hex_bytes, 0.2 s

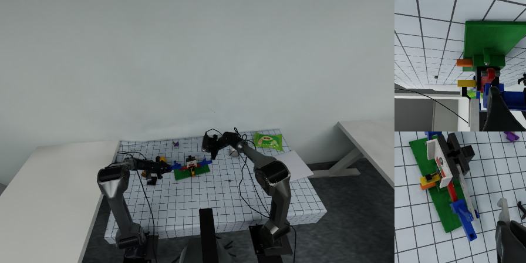R 41 770 531, -45 85 28, 17 -23 96, 4. L -201 879 474, 74 64 22, -26 -2 96, 24. Camera 984, -2 75 66, 100 3 0

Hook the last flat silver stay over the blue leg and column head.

90F7A48A58D78A77A8FFF800800800800800800FFF
